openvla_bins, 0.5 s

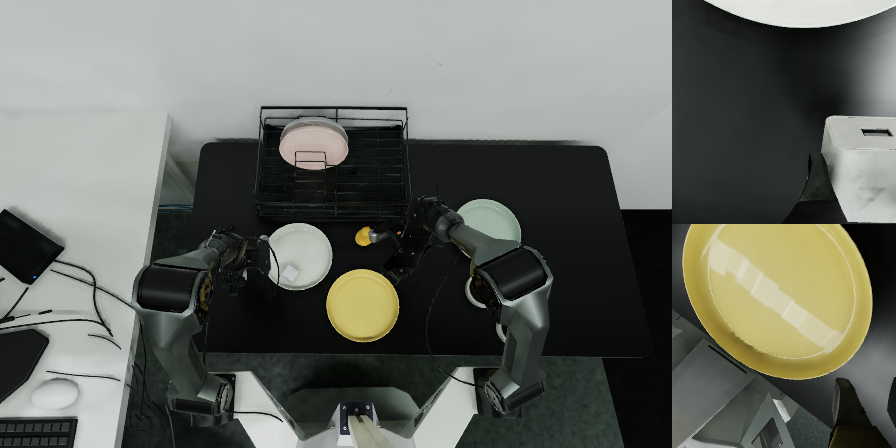R 148 126 1008, -17 68 71, 80 -33 50, 20. L -257 122 1063, -18 35 92, 10 94 -34, 45. Camera 1094, 0 -34 -94

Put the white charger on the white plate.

128 128 128 128 128 128 53 223 87 139 131 150 191 0
